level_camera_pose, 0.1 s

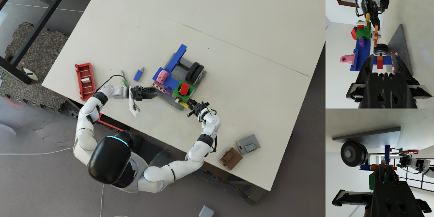R 117 1303 343, -57 48 67, -77 -2 -64, 9. L -33 1310 383, 99 9 4, -9 99 -15, 48. Camera 1398, 0 97 23, 100 0 0
R529826336443548567423498436009 L492828346599509504491599485048

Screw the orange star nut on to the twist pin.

R529826336443547567423499436024 L492828346599509504491599485049
